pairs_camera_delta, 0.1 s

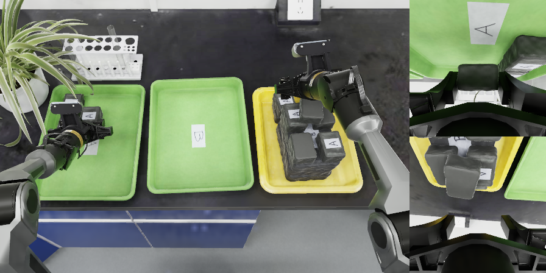R 234 -124 826, -2 -18 98, -99 11 0, 80. L -321 -35 965, 1 -34 94, -100 3 2, 53. Camera 896, -1 -48 -88

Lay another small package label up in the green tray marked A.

R: position x=+21 y=+8 z=+11 rotation rx=-3.1 ry=+2.6 rz=+5.6 grip=+1 | L: position x=-4 y=+13 z=+17 rotation rx=-1.1 ry=-1.0 rz=+1.6 grip=-41
